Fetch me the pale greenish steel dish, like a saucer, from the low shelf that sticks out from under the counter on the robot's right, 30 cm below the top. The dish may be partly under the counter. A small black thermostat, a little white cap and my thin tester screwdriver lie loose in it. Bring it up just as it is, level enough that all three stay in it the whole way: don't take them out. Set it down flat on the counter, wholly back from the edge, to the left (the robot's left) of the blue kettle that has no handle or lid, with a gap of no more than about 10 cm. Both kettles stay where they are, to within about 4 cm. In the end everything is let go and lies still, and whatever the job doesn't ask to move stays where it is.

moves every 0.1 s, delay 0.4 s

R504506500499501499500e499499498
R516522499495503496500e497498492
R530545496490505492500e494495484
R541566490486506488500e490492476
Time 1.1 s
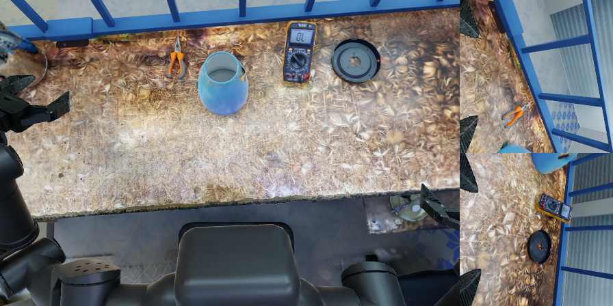C577 R615680280473559576594501533095e597690184 L397680340534558574590501457095e390683232

R545583479482505486500e487489471
R543594467480504485500e486486468
R537598457479501484500e484483466
R527596447480498485500e484481467
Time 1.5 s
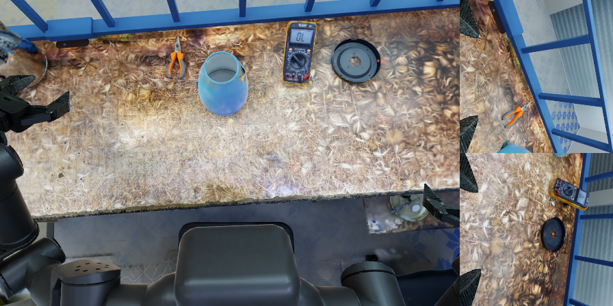C577 R625692280484567572596493528095e595689180 L397680340534558574590501457095e390683232

R517587443482496487500e485480469
R508574443484495490500e487481474
R501556453488495493500e490484481
R498534469492497497500e494490488
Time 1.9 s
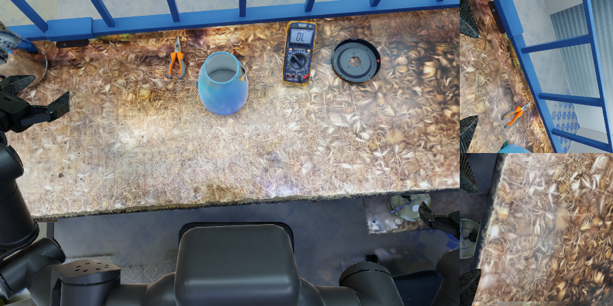C577 R643727269506584553593475528095e590684169 L397680340534558574590501457095e390683232

R497515485496499499500e497495495
R499503496
hold
hold
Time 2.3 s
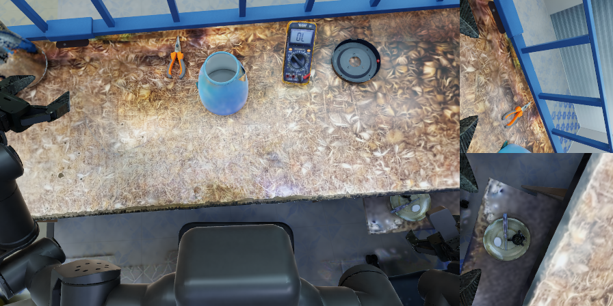C577 R647752250516591538586469539095e586678160 L397680340534558574590501457095e390683232

hold
hold
R503502500e500501501
R512509500500499496500e501503503
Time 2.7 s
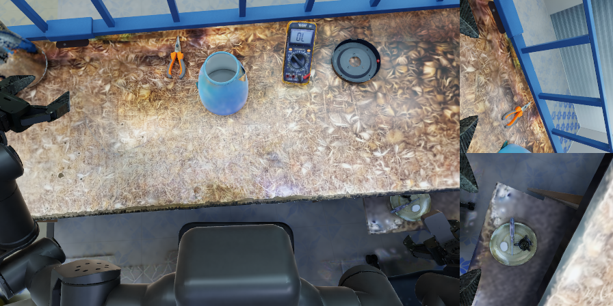C577 R647755248516592536586469541095e585677159 L397680340534558574590501457095e390683232

R523519501500498492500e503505506
R528529501500497489500e504508509
R532536501500495487500e505510512
R529541501500493487500e506512514
R524544501500491487500e506512516
R516547502500489487500e506513517
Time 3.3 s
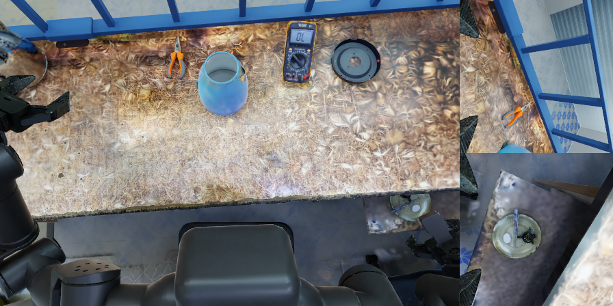C577 R653759248523590537582461542095e586678160 L397680340534558574590501457095e390683232

R507547502500488489500e507512517
R498546502500487492500e507511517
R491542501500487494500e506510517
R486537500500488496500e505509515
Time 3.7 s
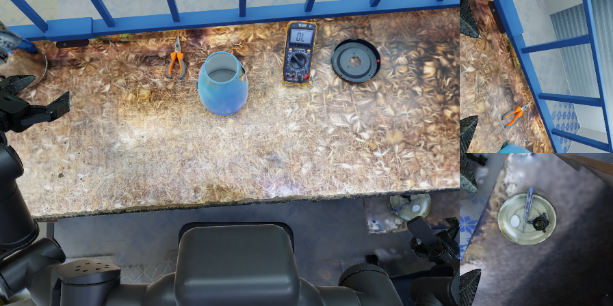C577 R665775249537583542566445551095e588682165 L397680340534558574590501457095e390683232

R485530499501489498500e504507513
R487522499501492499500e504505510
R493513498500496499500e503503506
R497505501e501501503
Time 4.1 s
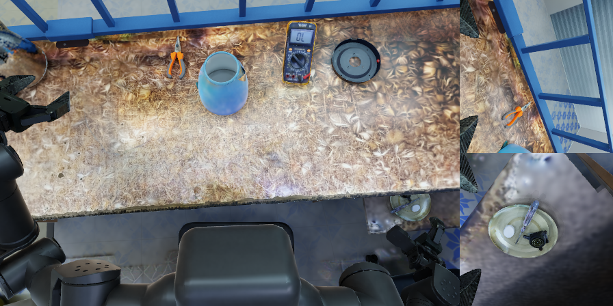C577 R664792249538578550548437561095e590686171 L397680340534558574590501457095e390683232

hold
hold
hold
hold
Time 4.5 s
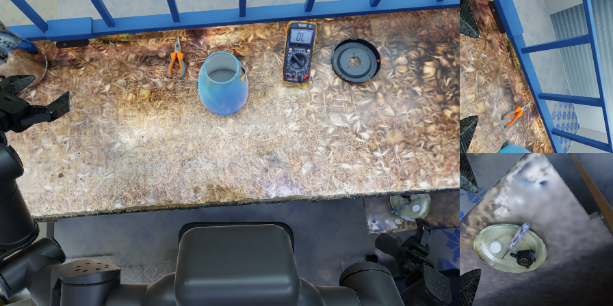C577 R659800249534577554541436565095e591688174 L397680340534558574590501457095e390683232

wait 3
R500503501500499500460
R500507502500499500460
R501511504500499500460
R502513507500498501460
R502509506500499500460
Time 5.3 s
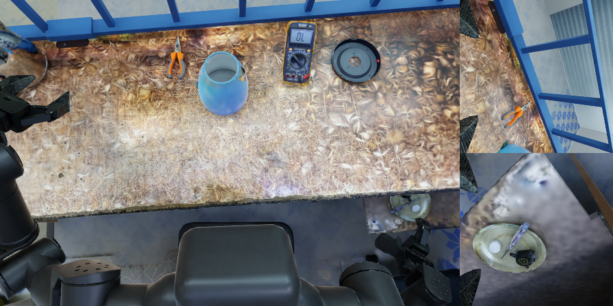C577 R659800249534577554540436565093e591688175 L397680340534558574590501457095e390683232

R503508506500499500469
R502511506500499500482
R503508505500499500493
R502507507
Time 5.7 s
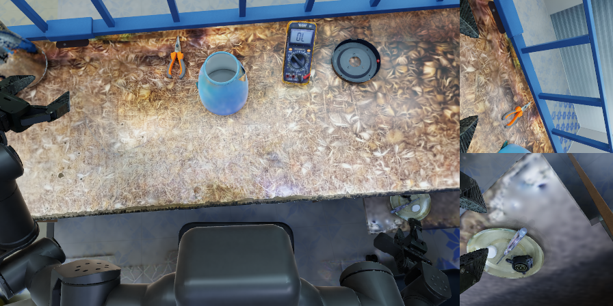C577 R660804250533577555539436566043e593690180 L397680340534558574590501457095e390683232

R503508506
R502508506
R503507507
R502506506
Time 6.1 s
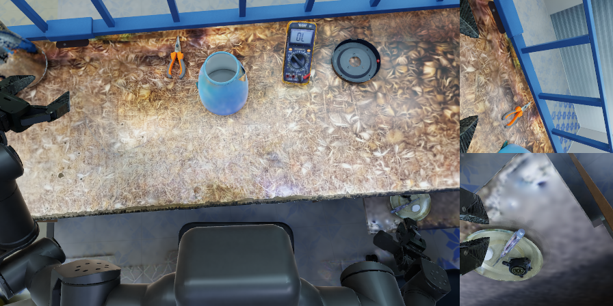C577 R660808252532577555538436566019e595692185 L397680340534558574590501457095e390683232

R502505506
R501503503500500500481
R501501502500500500481
R500500500500500500487
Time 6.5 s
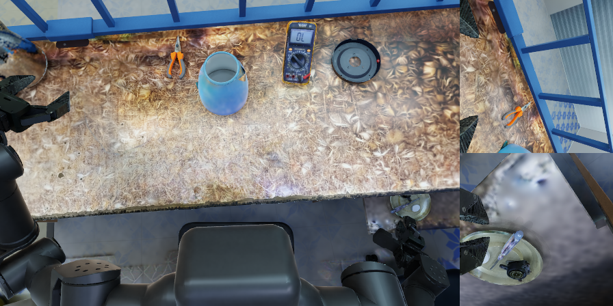C577 R662811254532577555538436567019e597693190 L397680340534558574590501457095e390683232

hold
hold
hold
hold
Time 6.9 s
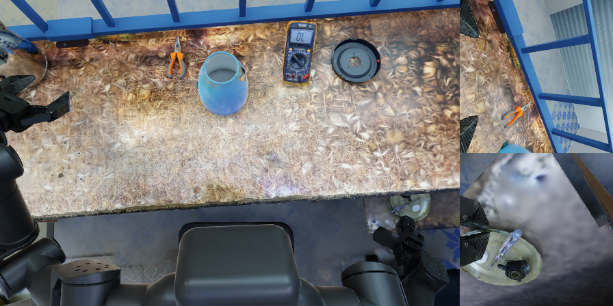C577 R662812255532577555538436566005e597693192 L397680340534558574590501457095e390683232

hold
R499496498
R499492496
R500487492
R500485490
R500487491
R500490492
R501494495
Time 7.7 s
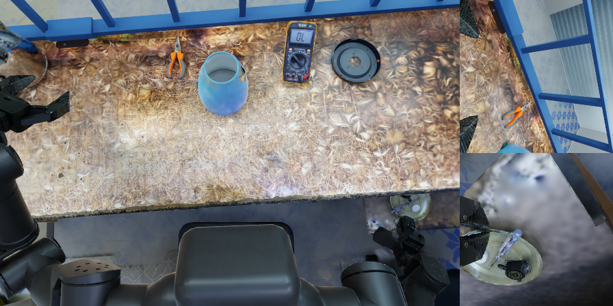C577 R661810255532577556538436567005e596693189 L397680340534558574590501457095e390683232

R501498498
hold
hold
hold
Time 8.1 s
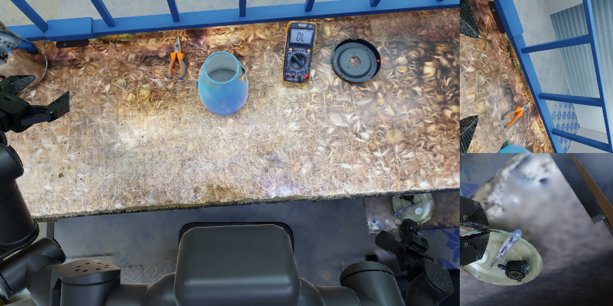C577 R661805252532577556538436567005e595690182 L397680340534558574590501457095e390683232

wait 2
R499496496500498500496
R497493491500496500496
R493487481500493500496
R491482476500491500496
R486476468499488499496
R482472464499485499496
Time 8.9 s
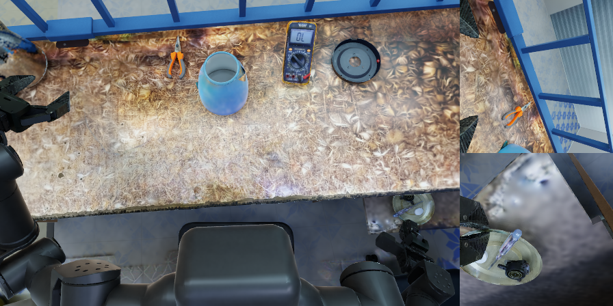C577 R660804251531577556537436567005e595689180 L397680340534558574590501457095e390683232

R476470463499483500496
R475469464498482500496
R471468471499482500496
R470468476499482499496
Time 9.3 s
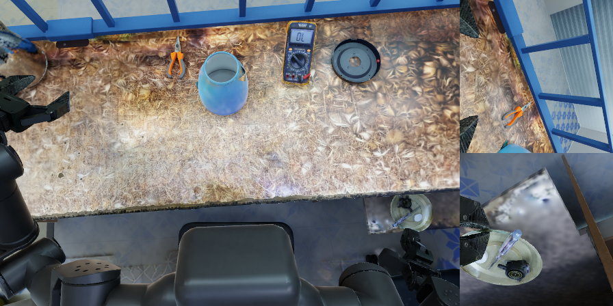C577 R655796243523576561527435571005e597681171 L397680340534558574590501457095e390683232

R467469482499482500496
R465469487499482500496
R464469492499481500496
R462469496499481500496
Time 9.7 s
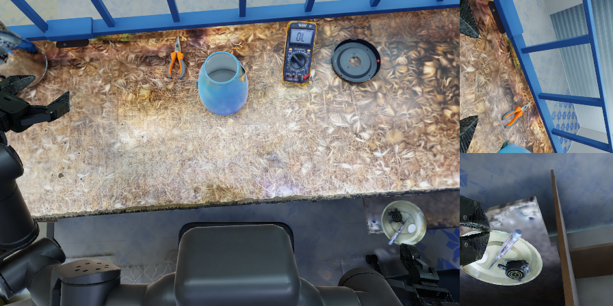C577 R644783232507576565509435575005e599667161 L397680340534558574590501457095e390683232

R462470498499482500496
R460470499500482500496
R460469499500482500496
R460469499499482501496
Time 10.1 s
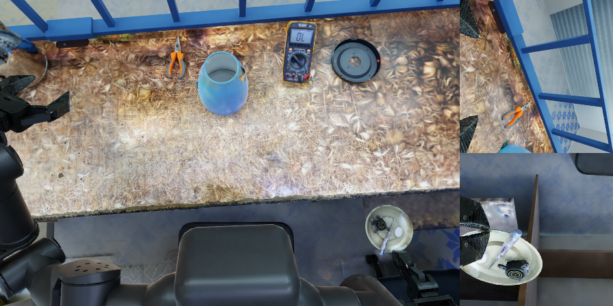C577 R630771228491576564489435575005e601653155 L397680340534558574590501457095e390683232

R461469499499482501496
R461470499500481500496
R461469500500481500496
R460469500499482500496
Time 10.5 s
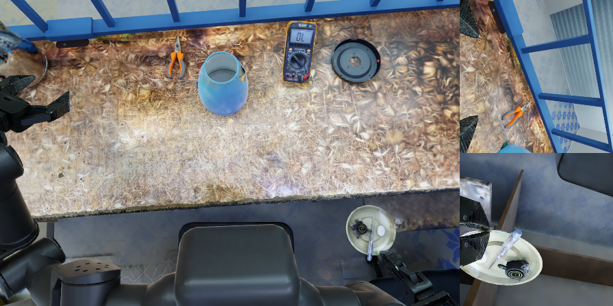C577 R614759229475576560470435570005e601642153 L397680340534558574590501457095e390683232

R460468503499483500496
R459468505500483500496
R460467511500485500496
R461467514499487500496
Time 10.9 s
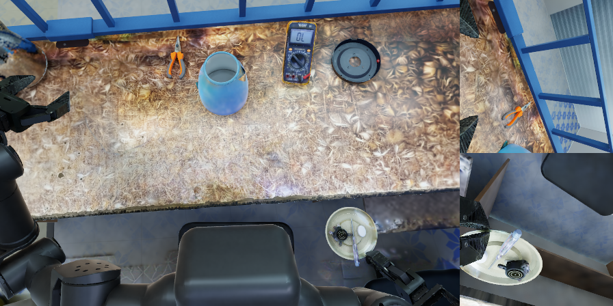C577 R599746230460576551453435560005e602632152 L397680340534558574590501457095e390683232

R463468520500489501496
R465469523500491501496
R467470527500493500496
R467470529500494500496
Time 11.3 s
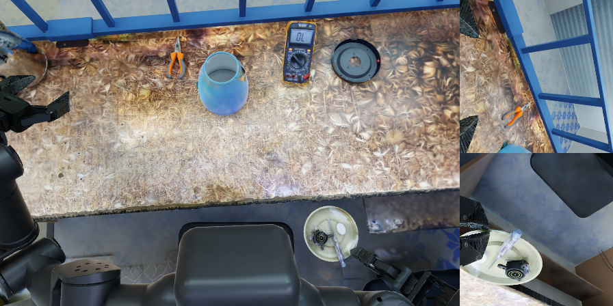C577 R583733233451577541441436549005e603624154 L397680340534558574590501457095e390683232

R470473528500495500496
R473475526500496500496
R478481521500497500496
R482485516501497500496
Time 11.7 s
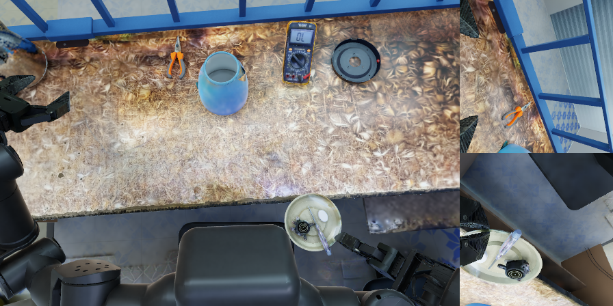C577 R569721244446576536437436543005e608621158 L397680340534558574590501457095e390683232

R485490512
R487493510
R488494509
R488494509
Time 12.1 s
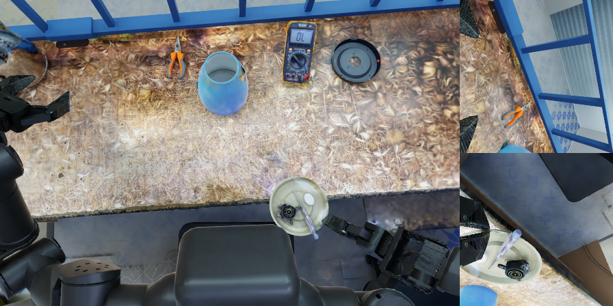C577 R560712254445577534435436540005e614620165 L397680340534558574590501457095e390683232

R488494509500498500496
R488494508
R488494509e508510509
R488494509e508511509
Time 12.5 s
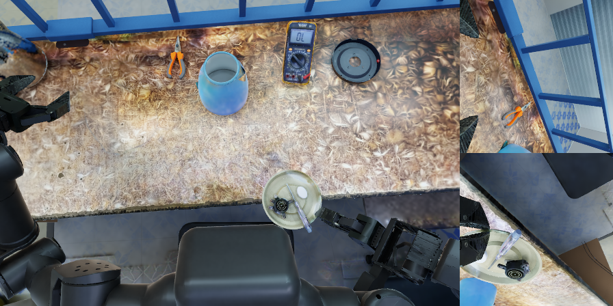C577 R555709258445577534435436540005e618621168 L397680340534558574590501457095e390683232

R491496506
R490498504
R489499506
R485499506
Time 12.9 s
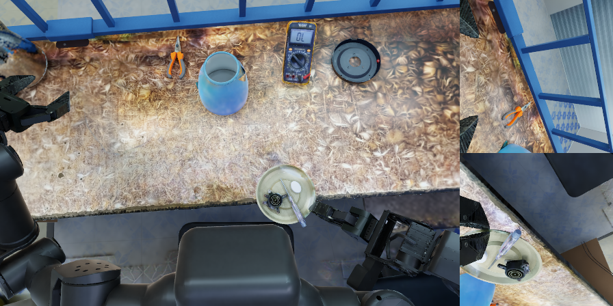C577 R551707262445577533434436539005e621624172 L397680340534558574590501457095e390683232

R485499506
R484499506
R485499507
R485499506e508511515
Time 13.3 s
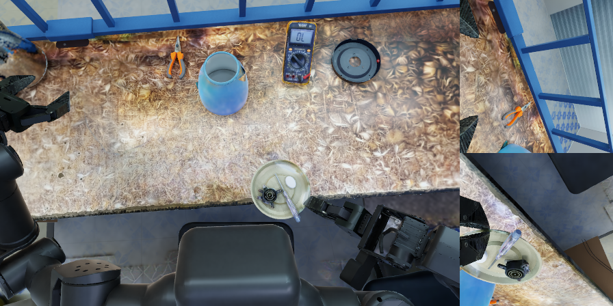C577 R547706265445577533434436539005e623626176 L397680340534558574590501457095e390683232

R485499506e507512515
R489498504
R489500503500500501496
R488503505
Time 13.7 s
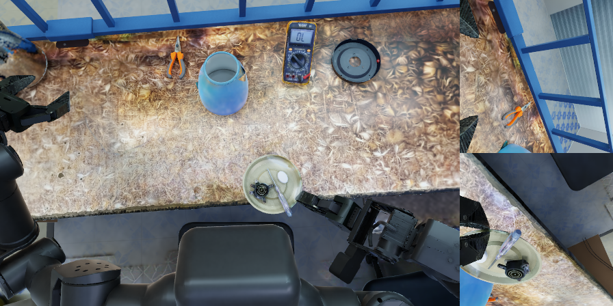C577 R542706268445577533434436539005e627628182 L397680340534558574590501457095e390683232

R485503504
R484503504500500501496
R484503504
R484504503
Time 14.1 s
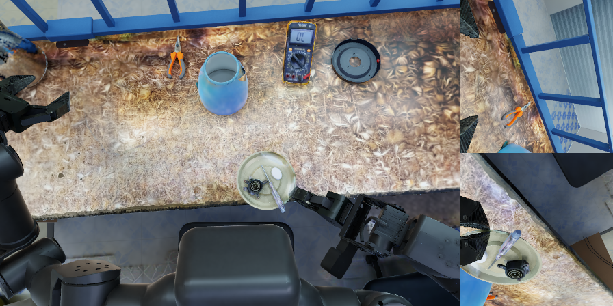C577 R538705270445577534435436540005e629631188 L397680340534558574590501457095e390683232

R484504503
R484503503500500500496
R489502501
R489503499
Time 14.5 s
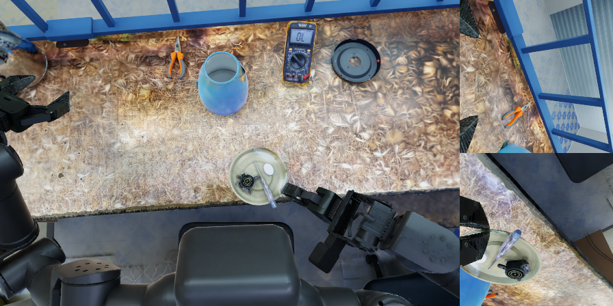C577 R533707273445576535436435540005e632633196 L397680340534558574590501457095e390683232

R488504503
R485504503499500500496
R484504503
R484504502
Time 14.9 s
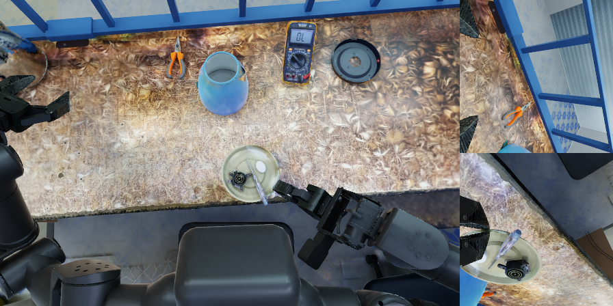C577 R528708275445576535436435541005e633635206 L397680340534558574590501457095e390683232

R484504502500500500496
R484504503
R483504501
R489503500
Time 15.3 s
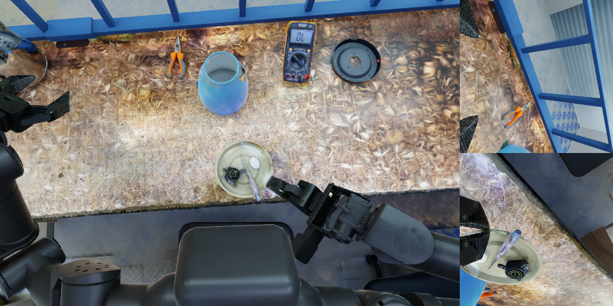C577 R524709278446576536436435542005e633637217 L397680340534558574590501457095e390683232

R490504501
R489505504500501500496
R486505504
R484505502
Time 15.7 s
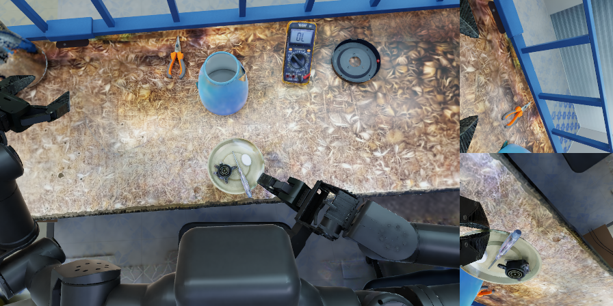C577 R518710280446576537437435542005e632639229 L397680340534558574590501457095e390683232

R485505503499500500496
R485504504
R484504504
R485504505500500500496
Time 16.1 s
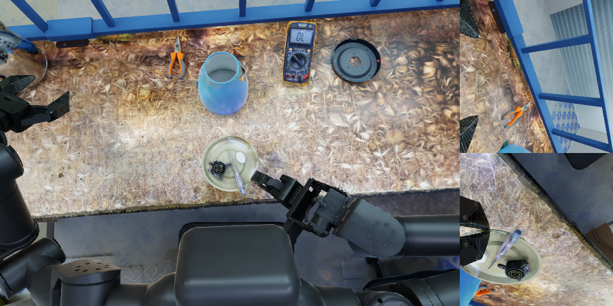C577 R514711282447576537437435543005e629642239 L397680340534558574590501457095e390683232

R490503503
R489502502
R488503505
R486504506500501501496
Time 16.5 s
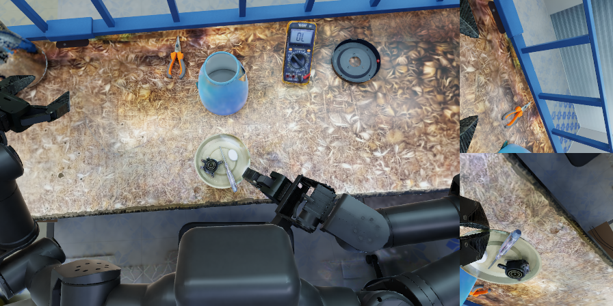C577 R509713284447576537438435544005e624645249 L397680340534558574590501457095e390683232

R485504505
R484503504
R485503505
R485504506501501500496
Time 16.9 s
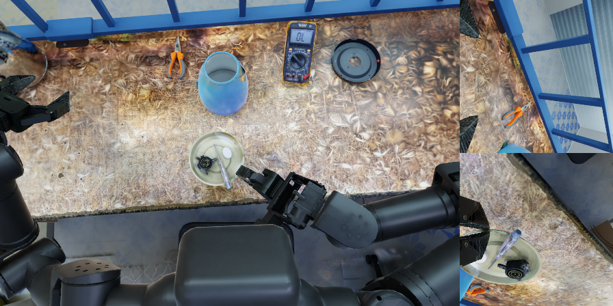C577 R505714286448576538438435545005e619647255 L397680340534558574590501457095e390683232

R485504506
R488503500
R490502503
R489503506
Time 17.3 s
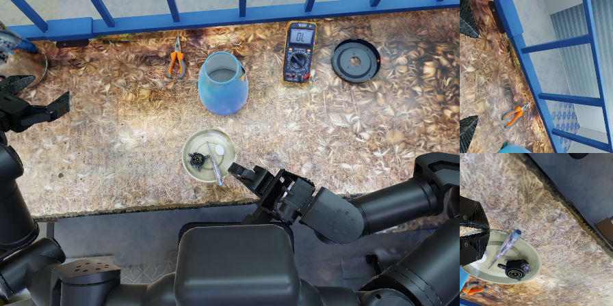C577 R500715289448576539439435545005e614650262 L397680340534558574590501457095e390683232

R486503507500501500496e486512508
R486504506e485514508
R484504505
R485504505500501501496
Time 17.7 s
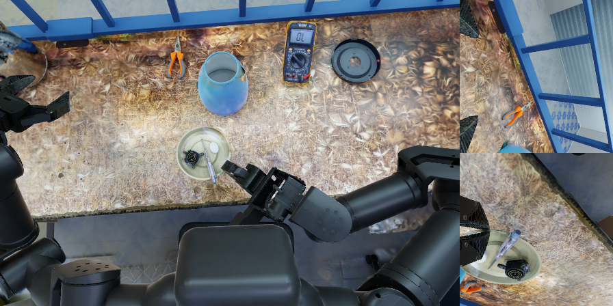C577 R495717290448576539439435545005e608653266 L397680340534558574590501457095e390683232

R485503506
R485503505
R491502504
R491502504500501500496
